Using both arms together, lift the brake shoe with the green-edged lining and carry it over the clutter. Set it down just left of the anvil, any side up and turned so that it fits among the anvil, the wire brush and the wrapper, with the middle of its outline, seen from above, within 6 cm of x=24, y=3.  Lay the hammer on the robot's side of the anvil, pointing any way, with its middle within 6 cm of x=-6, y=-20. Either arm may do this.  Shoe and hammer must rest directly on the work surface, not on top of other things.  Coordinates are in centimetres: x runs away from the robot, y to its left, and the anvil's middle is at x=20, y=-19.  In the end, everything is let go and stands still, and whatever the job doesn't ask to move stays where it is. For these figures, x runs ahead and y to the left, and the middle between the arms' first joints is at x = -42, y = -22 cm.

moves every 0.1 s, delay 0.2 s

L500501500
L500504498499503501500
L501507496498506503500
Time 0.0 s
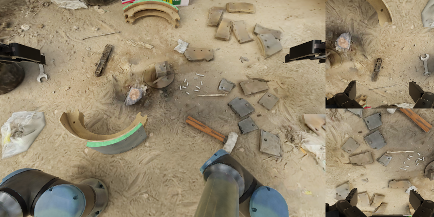C566 R593586323501588547400501501087 L408587324501588548400501500088

L502511494496510505500
L502515493495513506500
L502519491494516506500
L502523489494519507500
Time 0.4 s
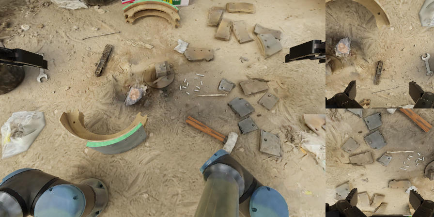C566 R593586323501588547400501501087 L408589323501589546400498507088

L503525486493521508500
L503526485492523508500
L504527483492525507500
L504528482492527507500
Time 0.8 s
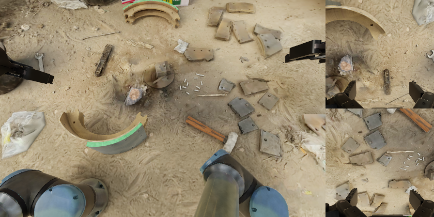C566 R593586323501588547400501501087 L409598318503593537406490533088

L504529480492528506500
L503528479491529506500
L503529478491529504500
L504528478491529504500
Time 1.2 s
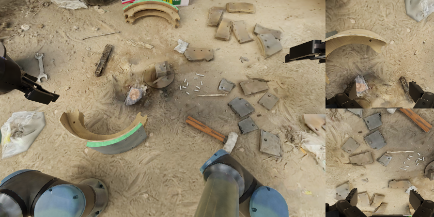C566 R593586323501588547400501501087 L411608312505596526424487563088

L504527478492529502500
L504525477493529502500
L503524477493528500500
L503522478493526500500
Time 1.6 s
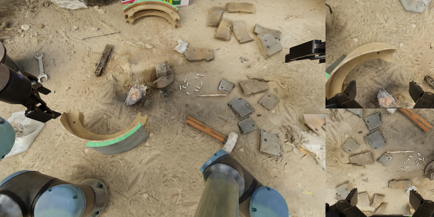C566 R593586323501588547400501501087 L412618304508599513453493588088

L503520479493525499500
L503519480494523498500
L503517482495521497500
L503514484496518497500
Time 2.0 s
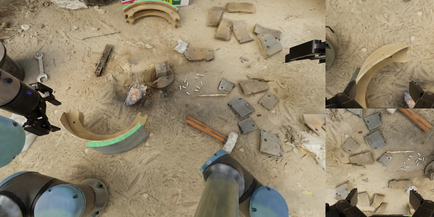C566 R593586323501588547400501501087 L413626296511599501484501599088

L503511486497516498500
L502509488497513498500
L501507492498509498500
L501504495499505499500
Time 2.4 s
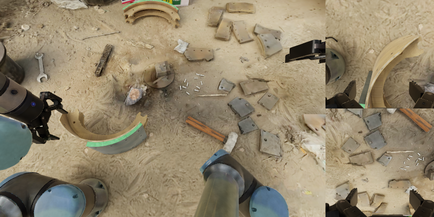C566 R593586323501588547400501501087 L414631290514599493507506600088

L500502498
hold
hold
hold
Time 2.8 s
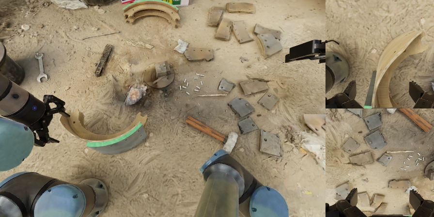C566 R593586323501588547400501501087 L415633288514599491513507599088

hold
R498501501
R493503503499500501500
R485506506497499503500
R476510509495498504500
R467512511494498505500
R458515513493498505500
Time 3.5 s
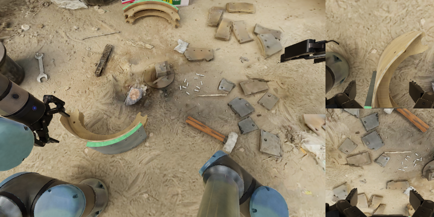C566 R590587325499589545400499500087 L415633288514599491513507599088

R451517513492498505500
R443520512490497504500
R435522509489497503500
R428524506489497501500
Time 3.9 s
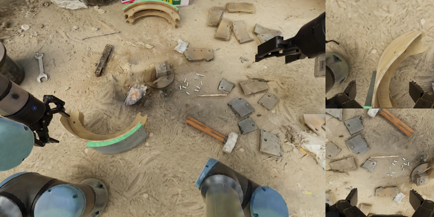C566 R577592328493592538400493498087 L415633288514599491513507599088

R423526501489497500500
R419528496490497498500
R415529489490497497500
R413529482491497495500
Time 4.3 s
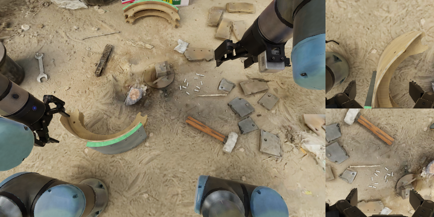C566 R548602330490597522401491495087 L415633288514599491513507599088

R414529475492497494500
R416529468495497492500
R420529462497496492500
R425528458498496492500
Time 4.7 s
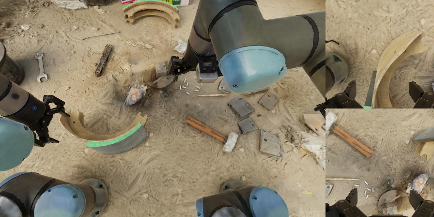C566 R517613323496599511400496493087 L415633288514599491513507599088

R432526455499497492500
R439524454500497493500
R447522455502497494500
R456519459502497495500
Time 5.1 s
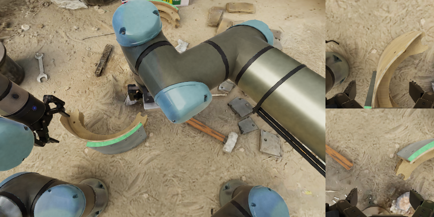C566 R491623308505599508401506488087 L415633288514599491513507599088

R466515465502498495500
R476511474502498497500
R486507484
R493503493
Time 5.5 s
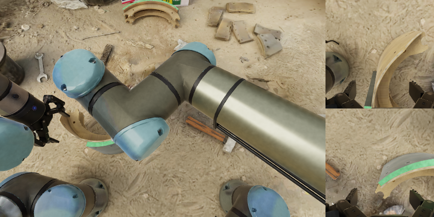C566 R476630294512599511402513485087 L415633288514599491513507599088

R498501498
hold
hold
hold
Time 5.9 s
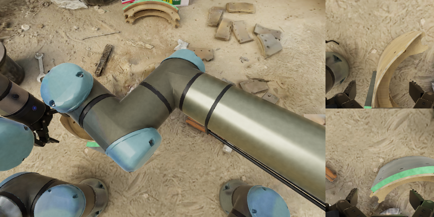C566 R473631291512599512402514485087 L415633288514599491513507599088

R500502500501508500500 L501502499500504499500
R500505500502516501500 L501504499501507499500
R501506501503522502494 L501505499501510499494
R501507501503521503494 L501505500501510499494
R501507501502521503492 L501504500501510499492
R501507501502521503500 L501505499502509499500
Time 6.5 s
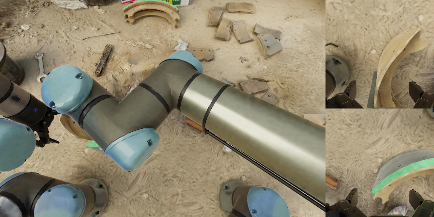C566 R473632291513598512401512504084 L415634288515598491522506597085

R501507500502522503495 L501505499502509499495
R501507500503521502500 L501505499502510499500
R501507500503521502494 L501505500501510499494
R501507501503521502500 L501505499501510499500
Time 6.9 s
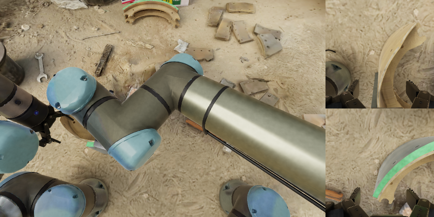C566 R473635291512599512405508530077 L415636288515599491533504594078

R502507500502522503494 L501505499501510499494
R502507501502522503500 L502505499502510499500
R501507501503521503495 L502505500502510499495
R501507501503521503500 L501505500502510499500
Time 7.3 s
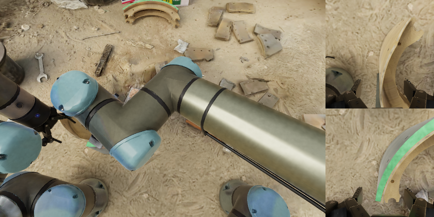C566 R474637291513598512416504555071 L415638287515598490545502589072

R501509501502513502494 L501506499501506499493
R502510500500506501500 L501508499500502500495
R501510501500500500493 L502509499500500500490
R502510501 L502509499500500500494
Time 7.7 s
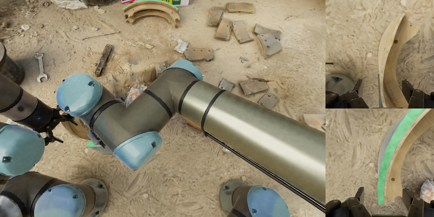C566 R474640291512599512430500572065 L416640287515598491553500585066

R501510501500500500493 L502509499500500500490
R502510501 L502509499500500500495
R502509501500500500492 L502508499500500500488
R502509501500500500495 L501508499500500500492
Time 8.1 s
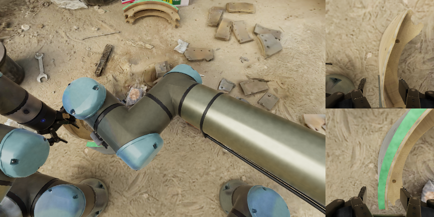C566 R474643292512599512430500572058 L416643287515598491553500585055

R502509501500500500495 L501507500500500500493
R501507501 L501506500
R501506501500500499488 L501505500500500500483
R501506501500500499488 L501505499500500500483
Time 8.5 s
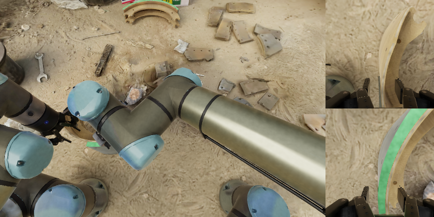C566 R475645292512599512430500572052 L417646286515598491553500585045

R501506501500500500489 L501505499500500500484
R501505501 L501505499
R501505501 L501504500
R501504500 L501504500
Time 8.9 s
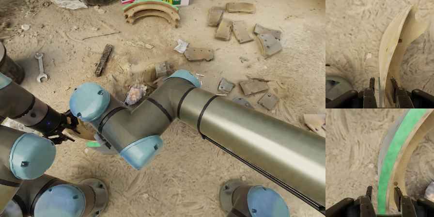C566 R475647292513598512430500572039 L417648286514598490554500584028

R501504500 L501503500
R501504500 L501503500
R501504500 L501503500
R501504500 L501503500
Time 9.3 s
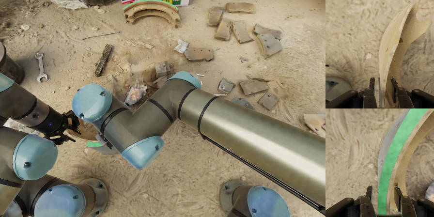C566 R475649293512598512430500572039 L417649286514598490554500584028

R501504501 L501503499
R501504501 L501502499
R501504500 L501502499
R501503500 L501502500
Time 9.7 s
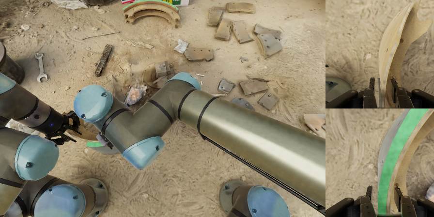C566 R475650293512598512430500572039 L417650286514598490554500584028

R501503500 L501503500
R500503501 L501503500
R501504500 L501503500
R501503500 L501502500
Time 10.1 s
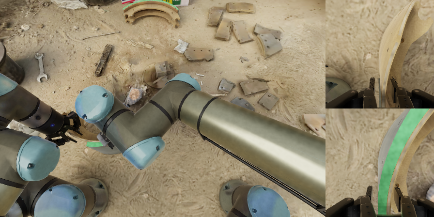C566 R475651293512598512430500572039 L417651286514599490554500584028

R501502500500500500492 L501501500500500500492
R500501500500500500492 L501500500500500500492
R500501500500500500492 L500500500500500500493
hold
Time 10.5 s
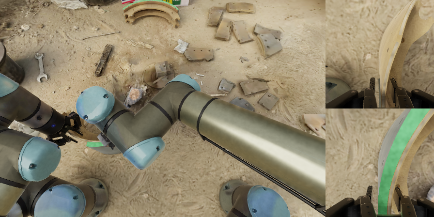C566 R475652293512598512430500572035 L418652286514599490554500584024

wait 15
R500500500500500500493 L500500500500500500492
R500500500500500500493 L500500500500500500492
R500500500500500500493 L500500500500500500493
hold
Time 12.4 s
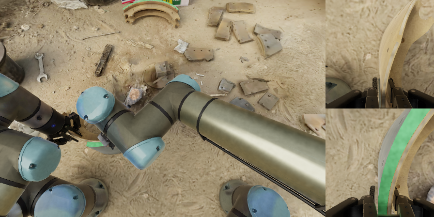C566 R476652293512598512430500572030 L418652286514599490554500584019

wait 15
R500500500500500500494 L500500500500500500494
R500500500500500500494 L500500500500500500494
R500500500500500500495 L500500500500500500495
hold
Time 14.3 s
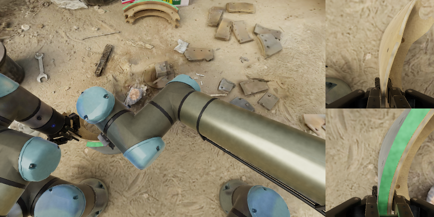C566 R475652293512598512430500572020 L418652286514599490554500584009

hold
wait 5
R501500500499500500481 L500500500500500500493
R501500500499500500481 L500500500500500500493
R501500500500500500481 L500500500500500500493
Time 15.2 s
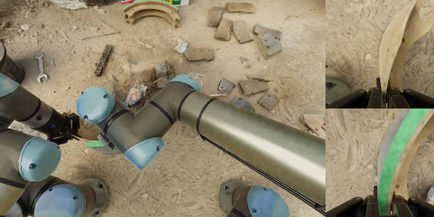C566 R475652293512599512430500572018 L418652286514599490554500584007

hold
hold
hold
hold
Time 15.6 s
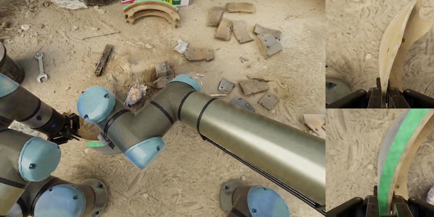C566 R475652293512599512430500571018 L418652286514599490554500584007

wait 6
R500498500 L500498500
R500495500 L500496500
R500492500 L500494500
R499490502 L500492502
R499488502 L500491502
R499488502 L500491502
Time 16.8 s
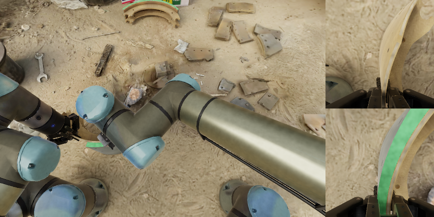C566 R475651292512599511430501571018 L418651286514598490554501584007

R499488502 L501491501
R499488502 L500491502
R499488502 L500491502
R499488502 L500490502
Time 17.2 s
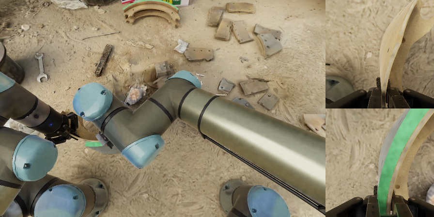C566 R476649292513599511430501572018 L418649286514598490554501584007

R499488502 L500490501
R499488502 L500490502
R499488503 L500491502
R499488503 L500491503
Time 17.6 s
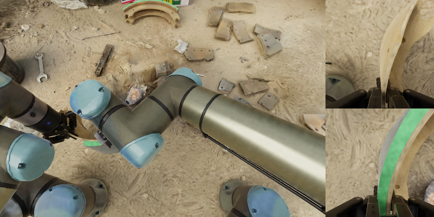C566 R475646292513599511430501571018 L418646286514598490554501584007

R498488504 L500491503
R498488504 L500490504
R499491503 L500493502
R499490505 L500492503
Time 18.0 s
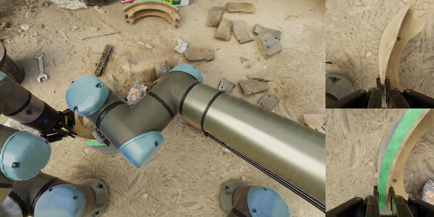C566 R475643293512599512430500572018 L418643286514598490554500584007

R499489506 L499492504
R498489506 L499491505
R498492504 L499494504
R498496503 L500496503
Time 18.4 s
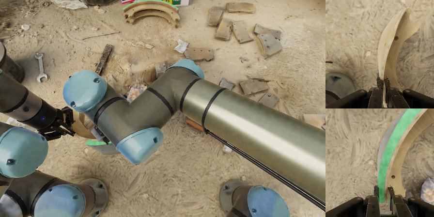C566 R475640294513599512430501571017 L417641287514598490554501584006

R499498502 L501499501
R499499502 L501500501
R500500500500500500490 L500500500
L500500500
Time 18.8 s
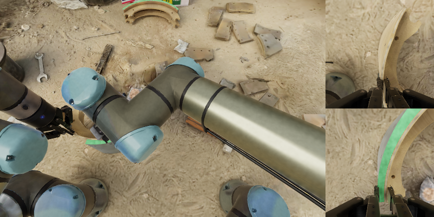C566 R475640294513599512430501572017 L417640288514598490554501584006

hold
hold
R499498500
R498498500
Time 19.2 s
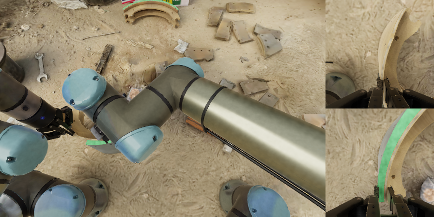C566 R475640294513599511430501572017 L417640287514598490554501584006

R498498500
R498498501
R499498501
R499498501
R499498501
R499498501
R499498501
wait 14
R499500500 L501500501
R499501500 L501501501
R499502500 L501502501
R499502500
R499503500 L501502500
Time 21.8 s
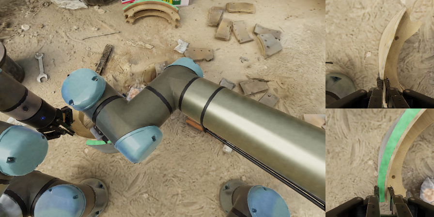C566 R475640294513599512430501572017 L417641288514599490554501584006

R499504499 L501504500
R499505499 L501505500
R500500500 L500500500
R500500500 L500500500
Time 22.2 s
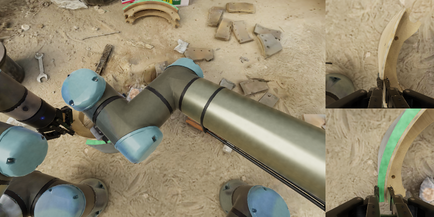C566 R475640295512598512430500572017 L417640288514599491554500584006

R501500500 L498496497
L498491499
L499486498
R502500501 L499482500
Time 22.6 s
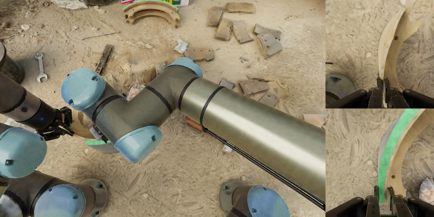C566 R474640295512599512430500571017 L417640287514599491553500585006

R502500500 L500480499
R502495499 L499476500
R502496500 L501480502
R501496500 L501502500
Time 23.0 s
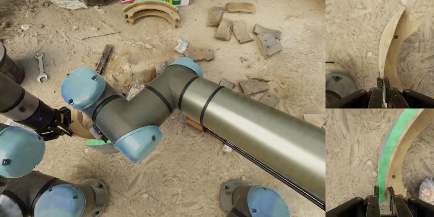C566 R474640295512599512430500571017 L416637287514599491553500584003

R500493501
R500488501
R501484501
R501483500501500500485
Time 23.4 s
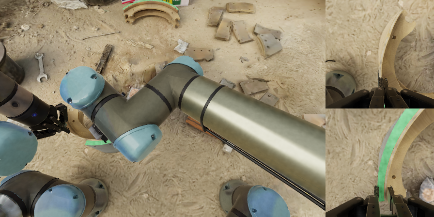C566 R474639294512599511430501571015 L417634287514599491554500584000

R502481499501500500540 L500501499500500500540
R502498499500500500540 L500501499500500500540
R501501499500500500540 L500500500500500500540
R501502499500500500540 L500500500500500500534
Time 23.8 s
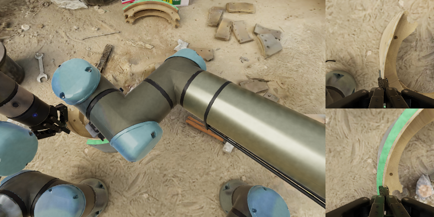C566 R474634295512598513430499571008 L417634287514599491554500584009

R501502498500500499531 L500499500500500500521
R502502498499500499517 L500499500501500500508
R502502498
R502502499
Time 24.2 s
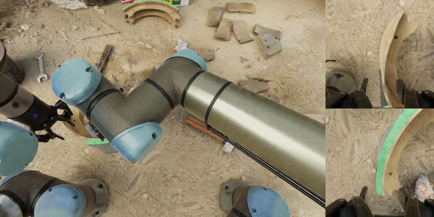C566 R474633295512598513430499571058 L417635287514599490554500584050

R501502499
R501502499
R501502499
R501502499
R501502499
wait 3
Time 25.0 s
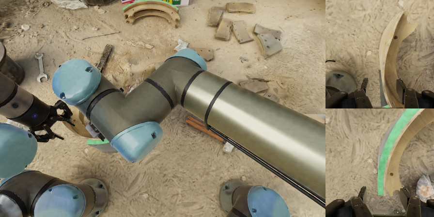C566 R475634295512599512430500571060 L417634287514599491554500584050

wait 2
R499506499 L499506502
R498511498 L497511504
R497516497 L496515506499499500500
R497513497 L497512505
R498511499 L499511502
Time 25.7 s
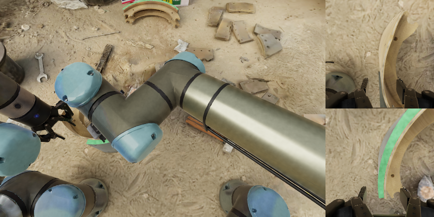C566 R475636294512599512430500571060 L416636288514599491553500584050

R499509500 L501509500
R500509501 L501510499
R501509501 L502509499
R501509502 L501509499
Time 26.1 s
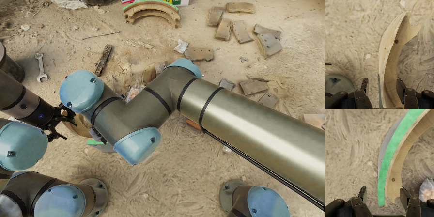C566 R474641294512599512430500571060 L416641289514599491553500585050

R501509501 L502509499
R501509501500500500492 L501509499500500500495
R501508501500500500492 L502509499499500500495
R501507502500500500492 L501507499500500500495
